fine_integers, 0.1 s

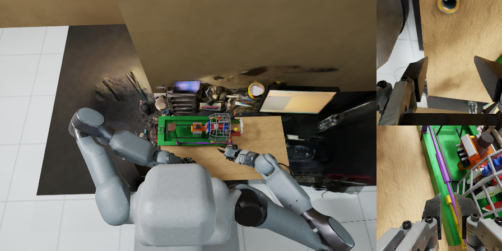R 275 -199 300, 41 63 -66, 91 -26 32, 16. L 162 -64 294, -4 -54 -84, 99 9 -10, 53. Camera 60 -28 1460, 29 0 -96, -3 -100 -1
27469,-19864,30044,-20176,-17606,-11661,1646,16179,-6364,29355,18132,20367,-6346,5318

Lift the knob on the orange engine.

27558,-19974,29987,-20234,-17592,-11617,1744,15018,-4946,23738,19027,19569,-5670,5460
